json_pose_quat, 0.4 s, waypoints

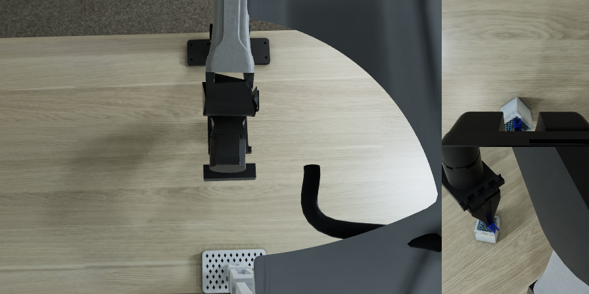R 204 -12 55, -1 0 -100, 0 -100 0, 7. Camera 469 -27 769, -29 0 -96, 3 100 -1
{"arm": {"position": [0.204, -0.012, 0.055], "rotation": [0.000, 1.000, 0.001, -0.007], "gripper": 0.007}}

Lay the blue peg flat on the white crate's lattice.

{"arm": {"position": [0.203, -0.012, 0.055], "rotation": [0.000, 1.000, 0.000, -0.008], "gripper": 0.024}}
